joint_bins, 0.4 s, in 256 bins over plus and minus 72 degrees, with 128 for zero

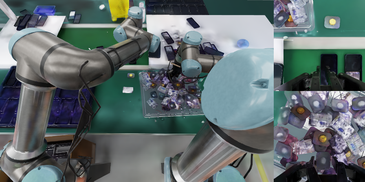R joints 83 -70 114 -134 -89 -34, 543 -238 35, 1 3 -100, -44 90 2, 49. L joints 58 -42 66 -114 -90 -32, 721 2 34, 0 0 -100, 1 100 0, 17. Camera 75 2 741, 46 -1 -89, 0 -100 1

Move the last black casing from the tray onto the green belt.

128 128 128 128 128 128 144 140 113 151 119 128 140 50
